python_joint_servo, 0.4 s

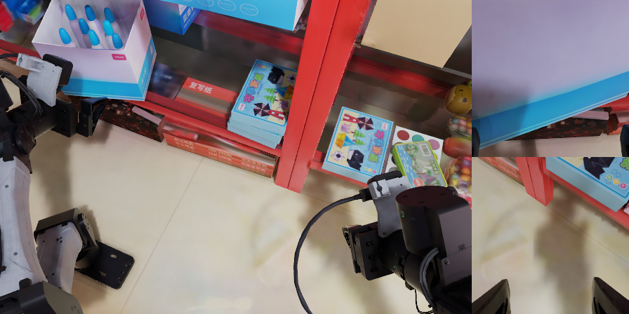R joints 44 52 61 -60 3 4, 183 -157 230, 49 40 -78, 63 -78 0, 58. L joints 45 39 39 -35 39 26, 235 404 221, 89 -1 -45, -2 -100 -3, 98. Camera -78 -51 811, 45 19 -87, 39 -92 0
right.servo_j([0.763, 0.916, 1.065, -1.043, 0.053, 0.065])
right.gripper.move(0.058)
left.servo_j([0.790, 0.686, 0.680, -0.616, 0.689, 0.458])
left.gripper.move(0.098)

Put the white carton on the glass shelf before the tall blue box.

left.servo_j([0.668, 0.809, 0.662, -0.454, 0.570, 0.351])
